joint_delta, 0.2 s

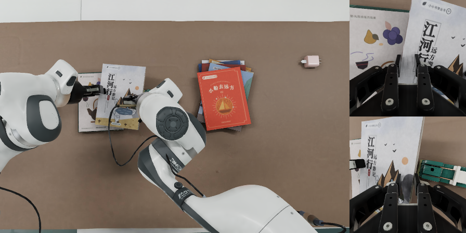R joints 38 33 2 -91 0 153 42, 605 128 104, 34 34 -88, 5 -94 -34, 26. L joints -5 14 -7 -117 -31 143 11, 633 273 82, 19 -37 -91, 4 -92 38, 26. Camera 455 11 861, 11 0 -99, -1 -100 0

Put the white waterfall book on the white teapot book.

R539592502639498475540500 L514466498472469482519501
